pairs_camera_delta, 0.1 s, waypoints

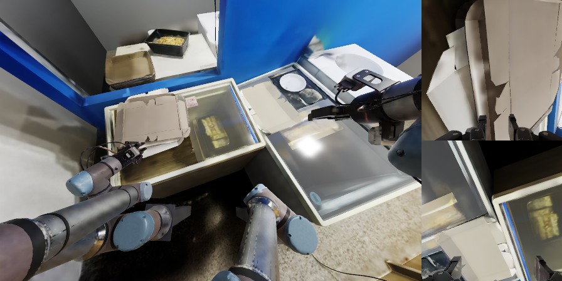R 388 -80 411, 3 -2 100, -100 -2 3, 88. L -389 34 679, 21 -40 89, -4 -91 -40, 30. Camera 749, -1 -46 -89

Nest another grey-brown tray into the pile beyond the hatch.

R: position x=+0 y=-27 z=+14 | L: position x=+0 y=+0 z=+0 rotation rx=-0.4 ry=-0.5 rz=-0.5
